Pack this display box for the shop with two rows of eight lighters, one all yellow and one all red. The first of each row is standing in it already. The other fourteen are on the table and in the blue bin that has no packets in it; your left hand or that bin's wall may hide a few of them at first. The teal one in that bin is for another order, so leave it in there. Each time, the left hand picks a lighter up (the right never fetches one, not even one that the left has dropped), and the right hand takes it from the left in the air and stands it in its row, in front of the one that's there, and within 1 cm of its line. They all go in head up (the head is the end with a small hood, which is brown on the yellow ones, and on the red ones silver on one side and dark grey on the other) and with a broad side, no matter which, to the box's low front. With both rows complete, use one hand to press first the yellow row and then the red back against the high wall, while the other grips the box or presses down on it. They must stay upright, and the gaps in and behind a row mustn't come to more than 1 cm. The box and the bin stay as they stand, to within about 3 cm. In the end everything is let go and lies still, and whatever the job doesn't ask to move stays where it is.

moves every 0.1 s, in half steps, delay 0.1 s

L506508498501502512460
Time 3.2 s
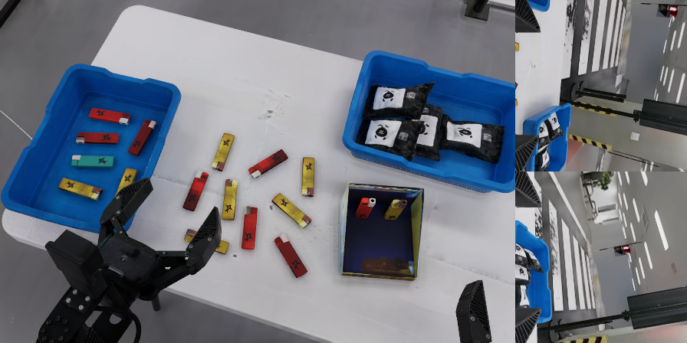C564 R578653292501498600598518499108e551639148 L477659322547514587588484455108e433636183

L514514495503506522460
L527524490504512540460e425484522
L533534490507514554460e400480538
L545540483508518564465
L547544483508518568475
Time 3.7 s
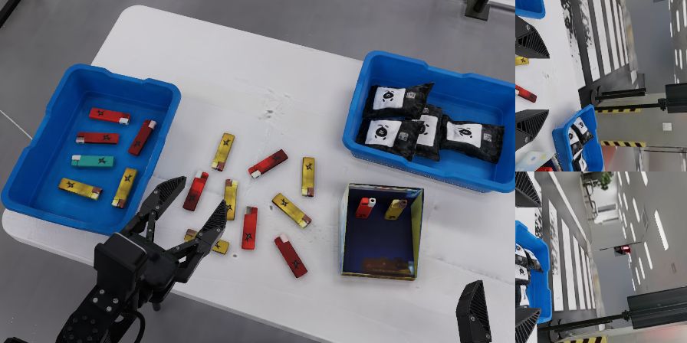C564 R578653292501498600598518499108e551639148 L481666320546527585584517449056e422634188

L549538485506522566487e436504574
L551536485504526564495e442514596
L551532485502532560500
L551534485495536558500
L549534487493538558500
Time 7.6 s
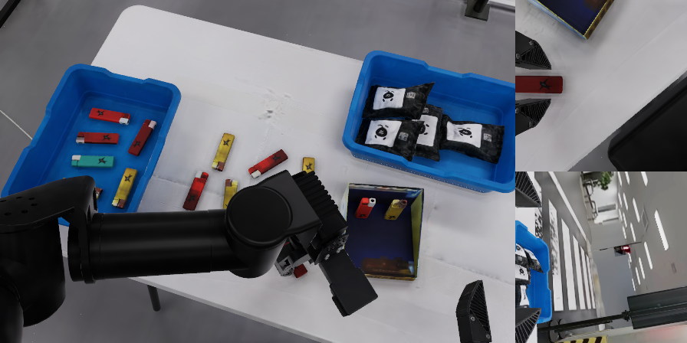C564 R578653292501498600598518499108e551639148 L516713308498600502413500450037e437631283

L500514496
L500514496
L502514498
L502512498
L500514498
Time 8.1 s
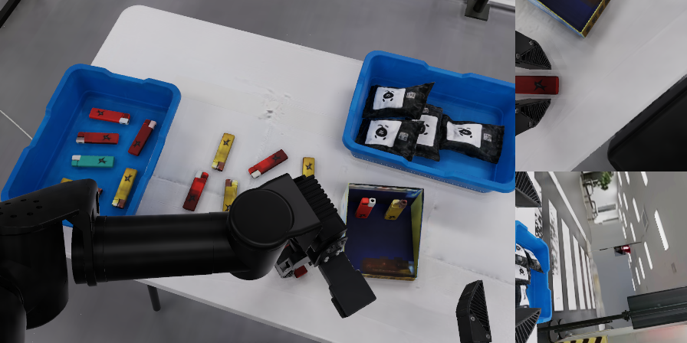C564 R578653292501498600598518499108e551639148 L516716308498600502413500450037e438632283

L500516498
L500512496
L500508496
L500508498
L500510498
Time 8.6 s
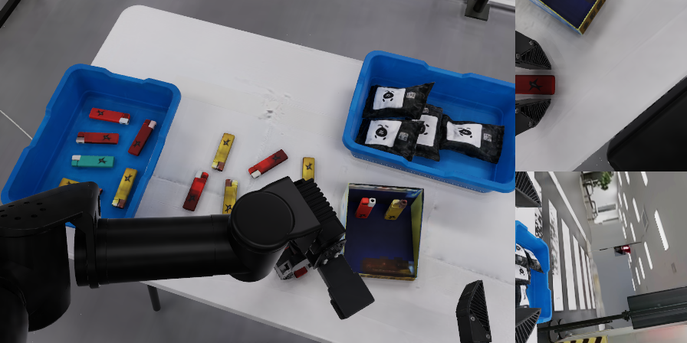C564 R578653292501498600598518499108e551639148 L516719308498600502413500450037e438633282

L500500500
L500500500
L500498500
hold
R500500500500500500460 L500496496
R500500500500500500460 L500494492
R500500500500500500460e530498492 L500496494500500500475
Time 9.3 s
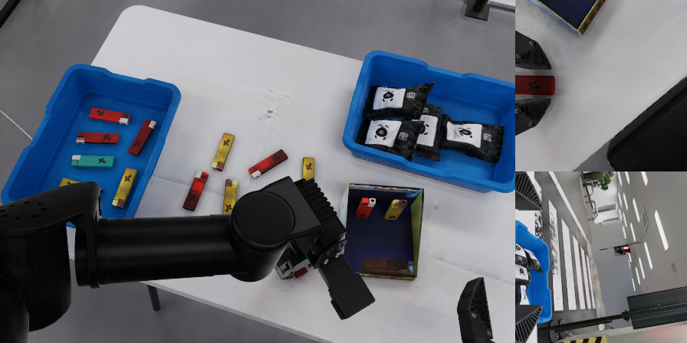C564 R578653292501498600598518499095e551639148 L516718308499600502413500450037e438633282

R500500500500500500460e530498492 L498498498500500500475
R496502500500498500471 L498500498500500500481
R498500500500500500481 L500500498500500500490
R502500500500502500492 L500500498500500500490
L500500498500500500490
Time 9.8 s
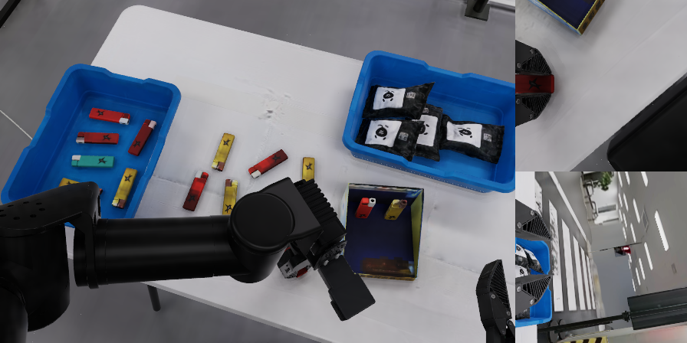C564 R578653292501498600598518499043e554639147 L516718308498600502413500450022e438633282

hold
hold
hold
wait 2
R496502500500496498500e552496491 L500488500
R492504502500494496500e570496492 L500478500
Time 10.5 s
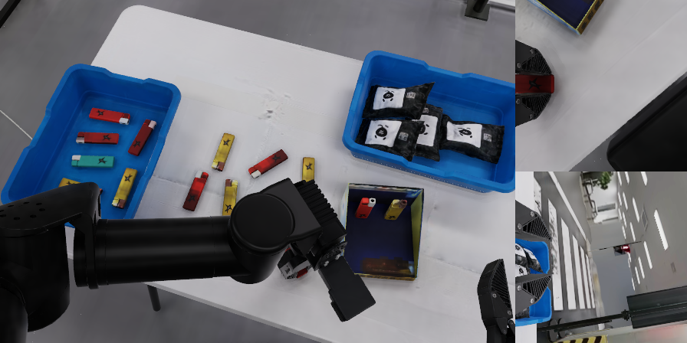C564 R578653291501497600598518499042e557639147 L516718307498600502413499450022e437633282

R482506505499490490500 L504464504501490490490
R478506507501488488500 L506454508503480482490
R479508509503486484500e563502508 L508458508506466470490
R479510509501486484500e571500510 L512464507508454459490
R475510510501484484500 L508472504507446453490
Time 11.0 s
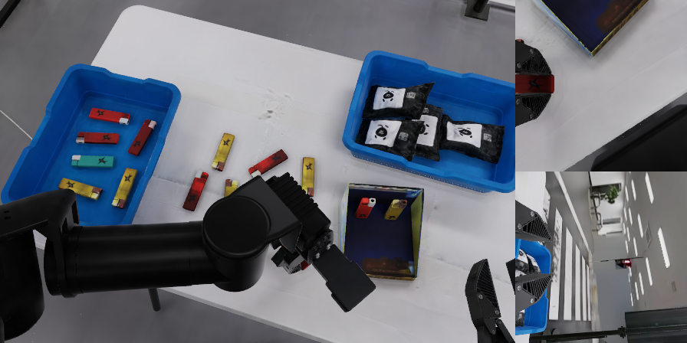C564 R574654293492497600599508509042e570639147 L517709309514599507426515435022e430633278

R475508510501484484500 L508472504507442451490
R477508509501484484500 L506476500507442451490
R477508509503486484500 L508474502509440451490
R477508509503486484500 L504476500503442452490
R475510510501484484500 L506476500499444450490
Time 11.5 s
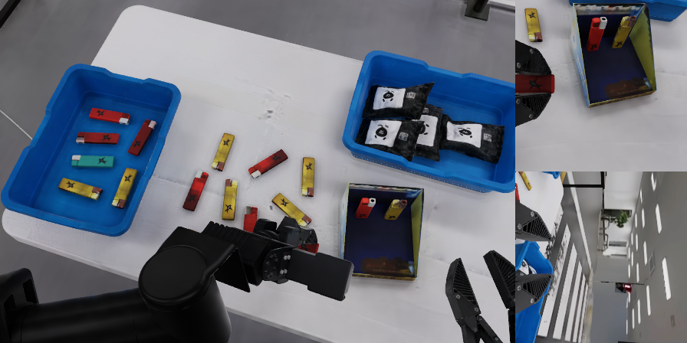C564 R567657295478498597597493522042e579640150 L520701311546583532482544412022e419642256

R477508509501484484500 L502478506485446453490
R477508509501486484500 L504478504471450454490
R477508509501486484500 L503472514461454454490
R477508509501484486500 L503472512451460453490
R477508509501484484500 L501470518451462453490
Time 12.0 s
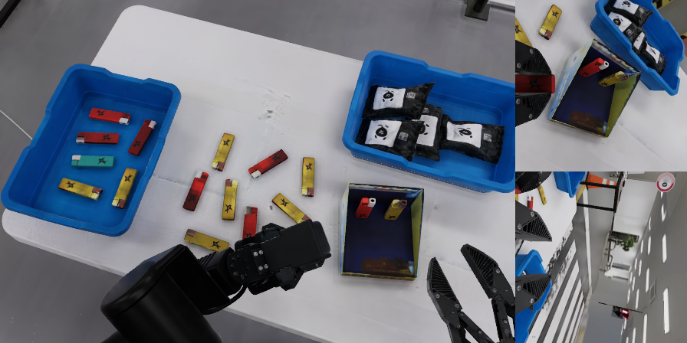C564 R560660297463502593590479537042e585641155 L523694312563568537541511410022e429652230

R477508509503486484500 L501470518451462453490
R477508509503486484500 L499474516447462455490
R477510509501484484500 L499474516447462455490
R477508509501484484500 L503472518444466463490e582512523
R479508509501486484500 L503476516438470472490e552506565
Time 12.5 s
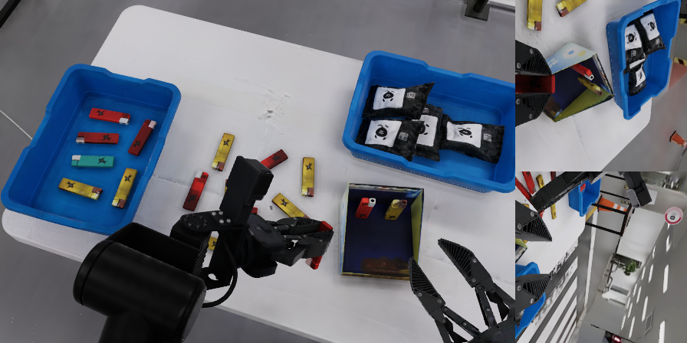C564 R554662299451507587580465548042e590642160 L525688312578557528559449438022e448656224

R477510509501486484500 L503474524444472475490
R486506507501490490500 L499486516463480486490
R498500504 L493488510472496498490e470494566
R490504505502494494500 L495482510454496497490
R480508507501488488500 L495480514430492494490e457478613
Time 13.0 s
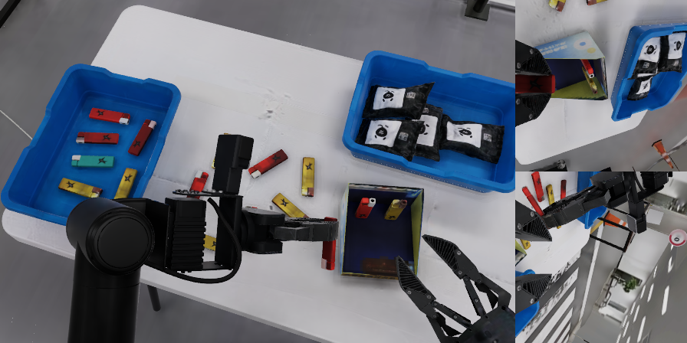C564 R550664300445511583573458554042e594643165 L527684314579558519560429463022e450656238

R477508509501484484500 L499472510407486490490e437468614
R479508511501486482500 L493470512389484491490e423458617
R479508509501486484500 L487476509371484492490e425452615
R477508509501484486500 L480486505360484496490e434448606
R477508509503484484500 L476494503356486499490e449452591
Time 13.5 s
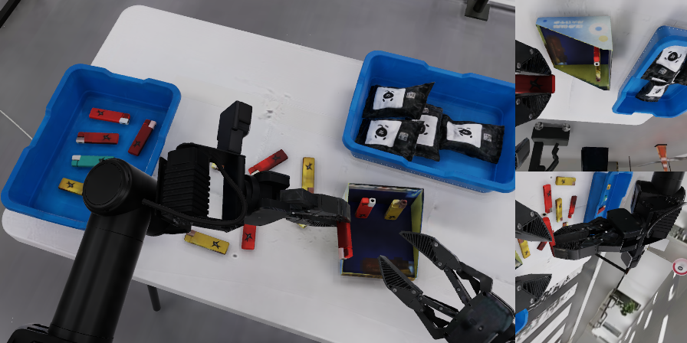C564 R545666302437518575560449562042e597644171 L531676316585553501553415500022e442652252

R475508516503488486500 L484500499368488500490e470462572
R473508520501490488500 L494504496388492499490e491474549
R469508526500494494500 L512508491430496500490e508488526
R468508530502496498500 L526512492470498502490
R473508526 L524506493490498499490
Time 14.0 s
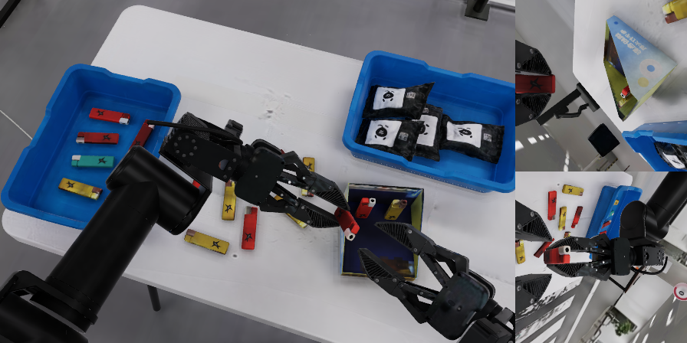C564 R538669306432524570548443566042e598646179 L531676316587538470548441565022e438647264

R481504519 L518506495
R491502511 L508504498
R498500504 L504502498
hold
hold
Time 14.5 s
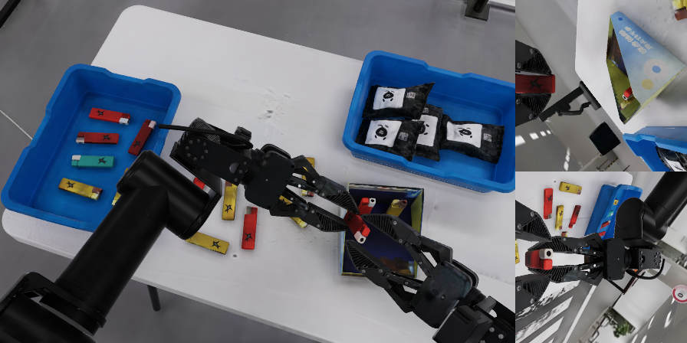C564 R535670309432524569548443567042e596647182 L534676315588537469548442566023e440647264

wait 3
R504500502500500500470
R506502502500500500470
R504502502500500500478
R502500500500500500490
R502500500500502498490 L500500500500500500515
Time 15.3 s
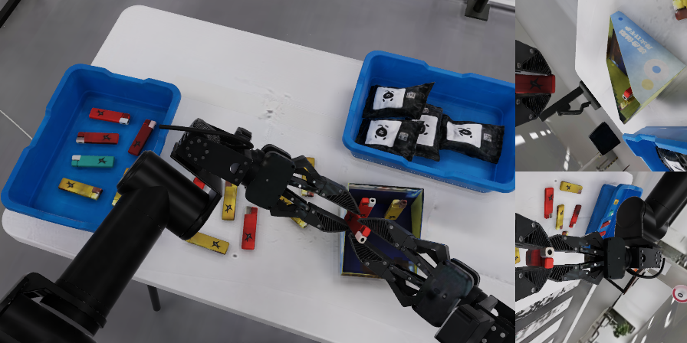C564 R535670309432524569548443567023e596647183 L534677315588537469547442567023e440647264

R502500500500502498490 L498500500500502500515
R506498496 L488496505500502500512
R511498489 L479490509502500502505
R517498487494508502490 L467494522510500507500
R519502487488516507490 L462500530519500511500
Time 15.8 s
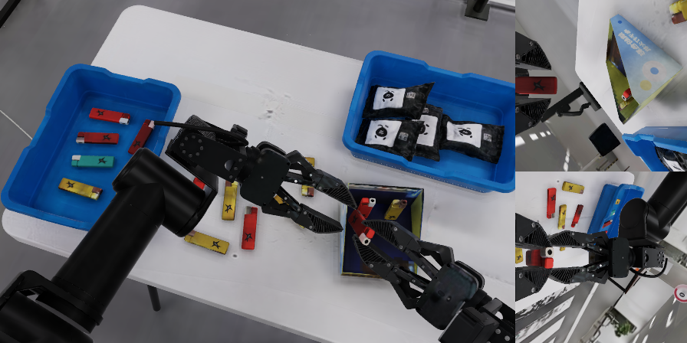C564 R537670308433525570549443566023e595647181 L531676316587538469549442566036e439647264

R516510495479534511490 L471516544535500522500
R516520505471548516490 L481530553548500531500
R507520510465556520490 L491534557554504535500
R509524515461562520490 L495542558556506539500e487480525
R501518516461562522490 L497544558555508543500e496480526
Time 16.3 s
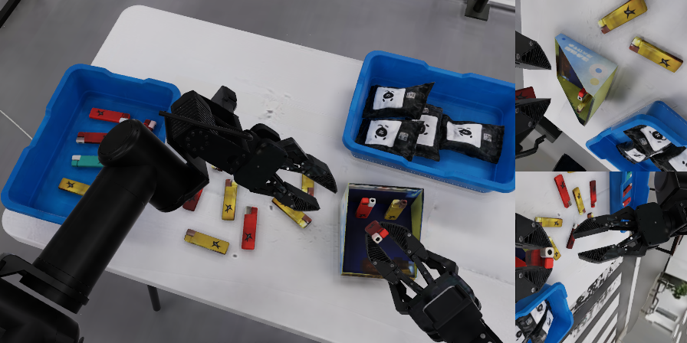C564 R543676310461539584579467552023e582650174 L526684328573568489565437542036e436643268

R501520518461562524490 L495546556553510547500
R501518522463560522490e388522577 L501544556549514549500
R503520522465560522490e440514602 L501546556545514551500
R504526528473548516490 L501546558541516554500
R514540533477538509490e523504589 L499550556537516556500
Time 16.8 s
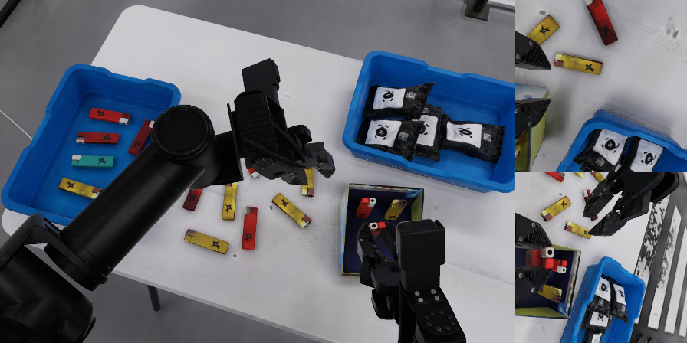C564 R544685314497563577600496507023e558656188 L524698344536591521592462509036e441640275

R516550537484522505490 L499548552531514550500
R518558537492512500490 L499548546525512545500
R508548526e527498520 L498538532516508529500
R501536514e535498514 L501526520507506516500
R506518508 L497514512502502508500
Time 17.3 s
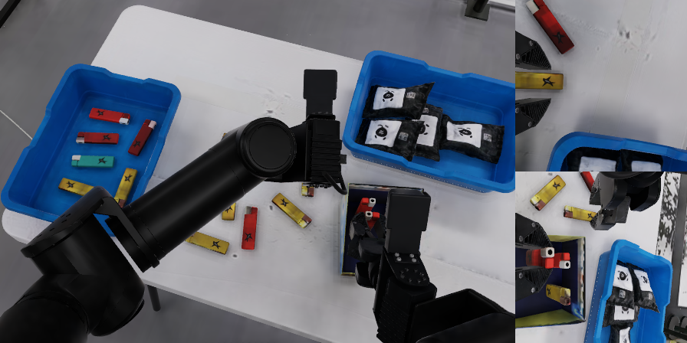C564 R546696322505570571600501493023e562656200 L523710355505592540600497494036e455636282

R502504500 L500502504
hold
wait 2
R502504504 L498504504
R502508508 L498508506
R502508508 L500508504
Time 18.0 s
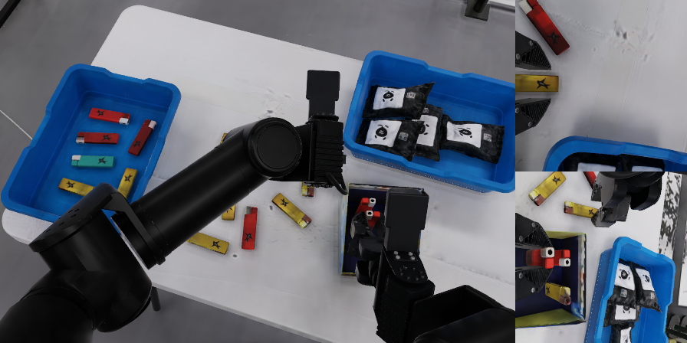C564 R547698323505570571600500493023e565656201 L523712357503591540600500494036e456635282

R500508508e533496512 L500510504
R501510510e541496516 L498512506
R509508510 L498508504
R500508508 L500508504
R501510510 L502510504
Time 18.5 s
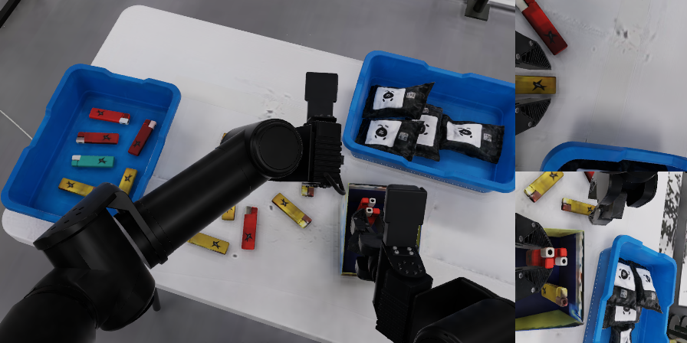C564 R547700325505570571600500493023e570656204 L523714358503591540600500494036e458635283

R500508508e531494514 L500510502
R500506508e535492516 L500510502
R507510510 L500510504e498492508
R500508508 L500508504e499490510
R500508504 L496504504
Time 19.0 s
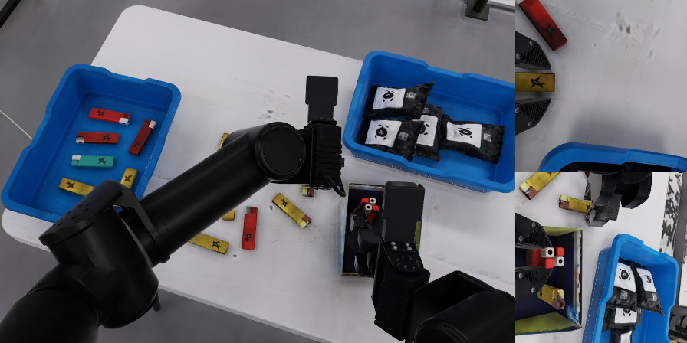C564 R547702327505570571600500493023e575654207 L523717358503592540600499494036e459634283

R500506502e525494509
R498506500e531492510
R504506502
R500506500
R500506500
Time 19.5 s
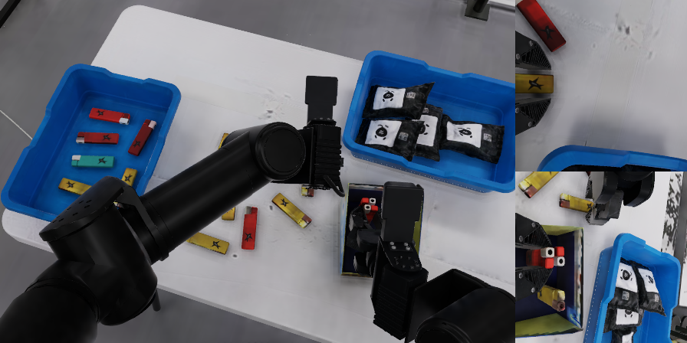C564 R547704328505570571600500493023e579653208 L523717358503591540600500494036e458634284

R500506500
R500506500e520494507
R500506500e525492509
R504506500
R498506500 Le494492506
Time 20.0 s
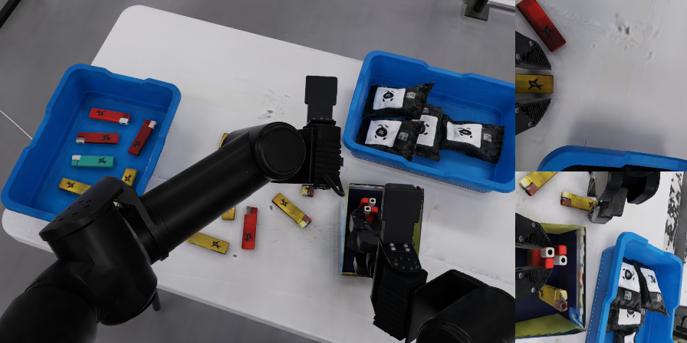C564 R548705328505570571600500493023e582653209 L523717358503591540600500494036e458634284

R500508500 Le494492508
R500506498
R498506496e510496503
R498506496e510496503
R500506496
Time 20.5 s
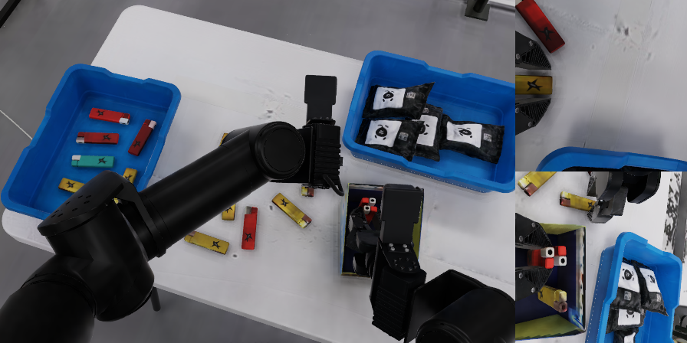C564 R547705328505570571600500493023e582652210 L523717359503591540600500494036e458633285

R500500500 L500500500
L500500500
hold
hold
hold
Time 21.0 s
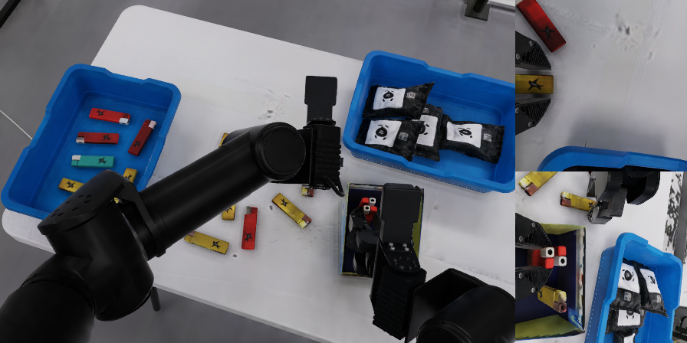C564 R547705328505570571600500493023e583652210 L523717358503591540600500494036e458633285

R500500500502500500514 L500500500500500500475
R500500500502500500508 L500498500500500500475
R500502498500500500505 L500498500500500500481
R500500500 L500498500500500500490
R500492494 L500488498500500500490
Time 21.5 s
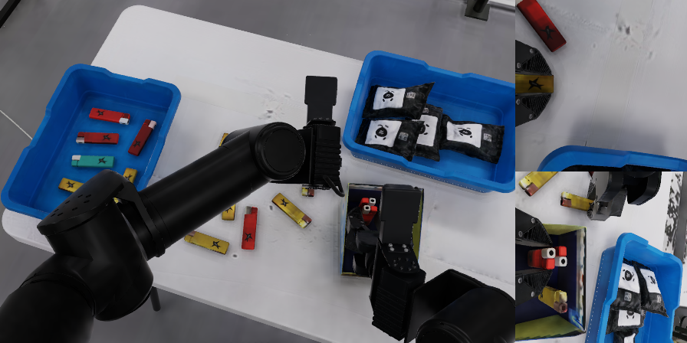C564 R547706328505570571600500493031e583652210 L523717358503591540600500494023e457633285

R499484488e520494497 L500478494500500500490
R499470478502498500500e529492488 L501460482495496488490
R498456474504494498500 L502448468489492479490
R490446467510480491500 L503438454482486463490
R488440463517470487500 L510434439475482447490
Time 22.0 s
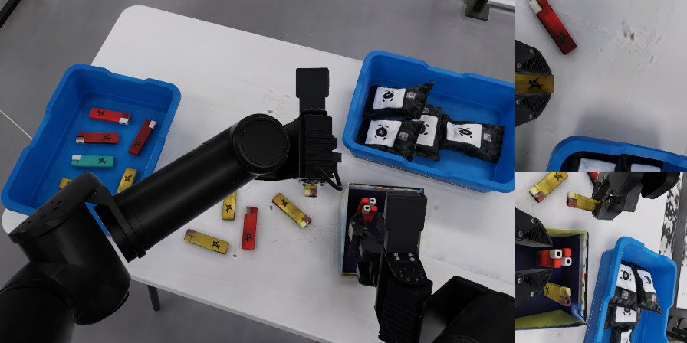C564 R547699323504569572600498497031e590650207 L524708353512593535599488498023e449634283

R482436459525454480511 L504434432469478444490
R476434459529440474511 L504434428462476442490
R478430459530436472509 L506434428457478442490
R478428459530436472500 L504436430453480445490
R475432455530436472500 L504436432449482449490
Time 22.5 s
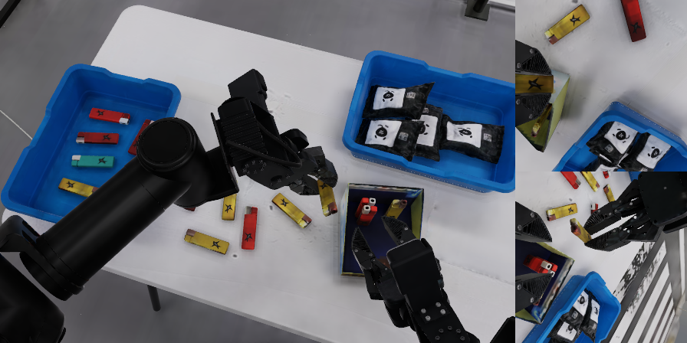C564 R543682313479552583588473539041e612637200 L527690334555583510578445529023e431640271

R475432457530436472500 L502440432445484453490
R476446467527444476500 L504450440450486461490
R477458481523454479500 L509462447456490467490
R476484501513472487500 L520480461471494478490e520526465
R479500519508486494500 L523500477481496487490e530526472
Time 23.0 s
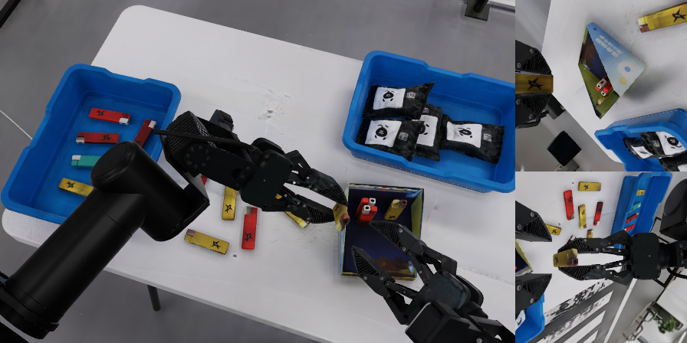C564 R537669306449541576552445565042e626621197 L530676318581556487551441562023e426644261

R479506519504492498500 L521506489492498492490
R483506517e485522511 L514510495
R490502509e488518503 L508506500
R496500502 L504502500
hold
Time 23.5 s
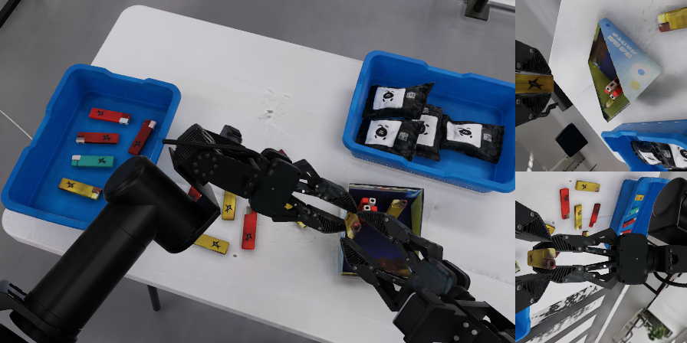C564 R533670309446540574548442566042e624624200 L533677316584552484548442566023e431647258

hold
hold
R496496500500500500470
R496494498500500500470
R494492498500500500478
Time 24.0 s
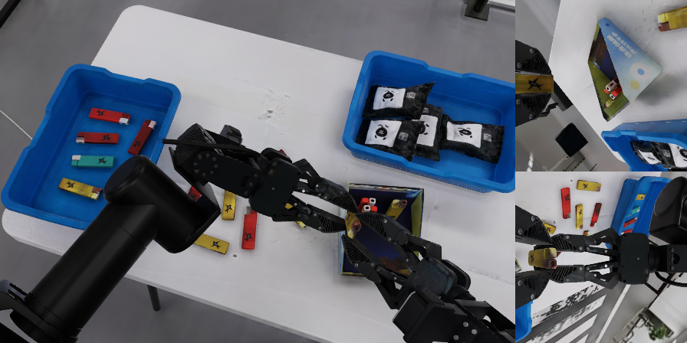C564 R534670310446540574548442566029e624624200 L533677316584552484548442566023e431647258

R496494498500500500490
R494494498500498502490 L500500500498500500515
R494494498500498502490 L500500500500500500515
R500494494 L488494503500500502512
R507492490 L478488503500500502505e496502492
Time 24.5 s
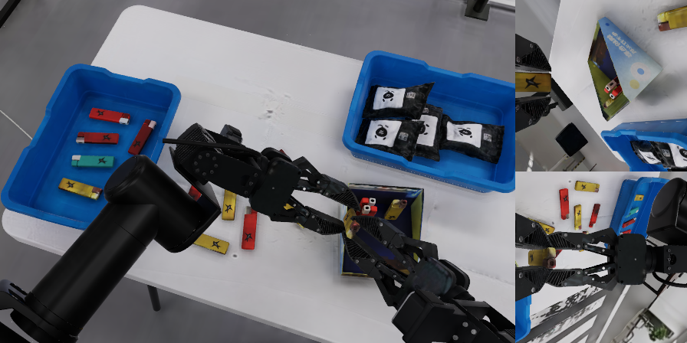C564 R533669309446540574548443566023e624624200 L533677316584552484548442566034e430647258

R519494487496508504490 L459490518510502505500e488496499
R525498486492516508490 L448494529519504509500
R534514496485532513490 L435514552533506518500
R540526506479544519490 L432532566548508525500
R539532512475552526490 L432544576554512533500
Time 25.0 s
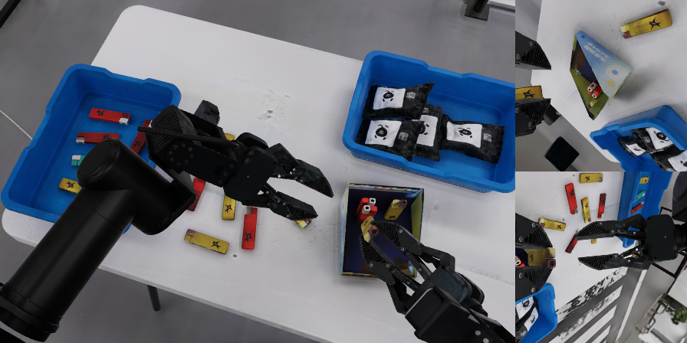C564 R540671308457543579564452561023e623624197 L521678323577563492557436552036e426644260

R543538519471558526490 L433550580556516537500
R541540522472560528490 L433550580552520539500
R546538525474560528490e420578499 L431552580551520541500
R547544523471560526490e410576501 L431552582547522543500
R549544523471560526490 L431552578543524548500
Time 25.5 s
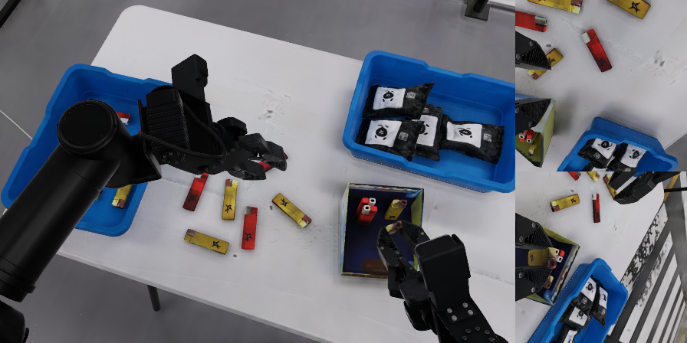C564 R553683313492560579597487520023e608640197 L502694346549585521586449505036e423636271

R542548530479548521490 L433550582539526550500
R534554532485536517490 L433552580535528552500
R520560531489520511490 L442550572529524546500
R512560533494510504490 L452548561522520541500
R506546528 L470538540514514527500
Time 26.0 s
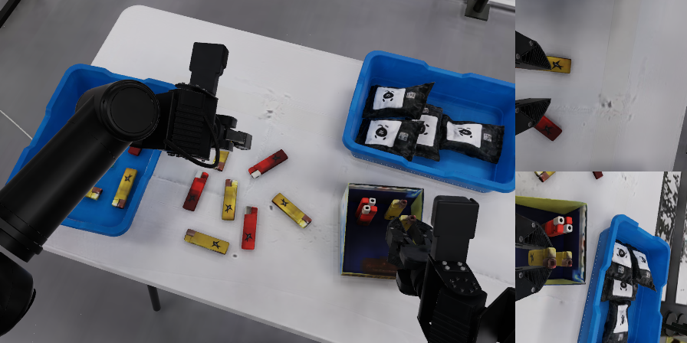C564 R560695320505570571600500494023e594649201 L486706365520590539597489477036e426630279

R499534516 L485528523509508513500
R499514510 L493514512504502506500
R498504504 L498506502
hold
hold
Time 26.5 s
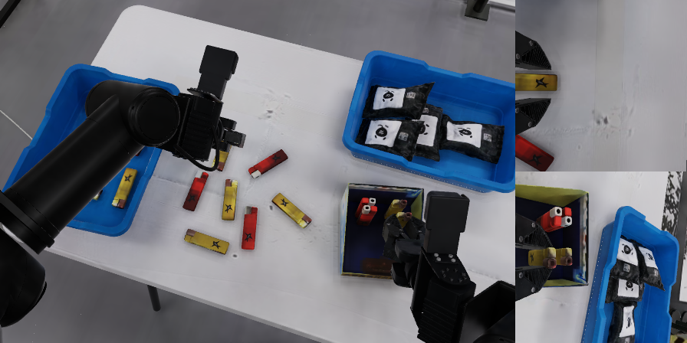C564 R560701323506570571600500492023e592650204 L483711370513589544596500472036e429629282

hold
R498502506 L498506502
R501508510 L498510504
R500506508 L502508504
R500506508 L502508504
R499506510 L502510506
